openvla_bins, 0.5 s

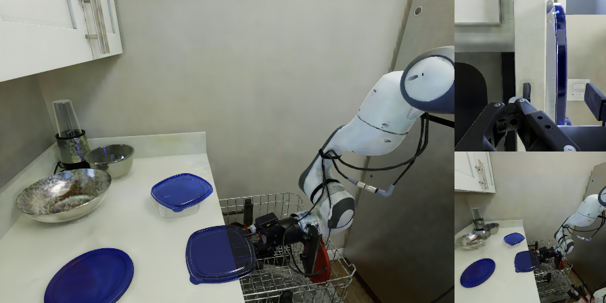R 45 250 671, -94 14 -31, 0 -91 -41, 62. Camera 517, 0 -91 -42

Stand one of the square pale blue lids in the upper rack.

128 128 128 128 128 128 179
